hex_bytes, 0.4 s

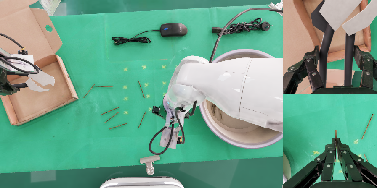R 90 868 58, 0 100 -10, -99 1 15, 3. L -395 776 171, -4 100 2, 14 2 -99, 64. Camera 953, 0 99 16, 100 0 0

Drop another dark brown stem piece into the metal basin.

67B3BB5757EA8218EFFFF800800800800800800C4A
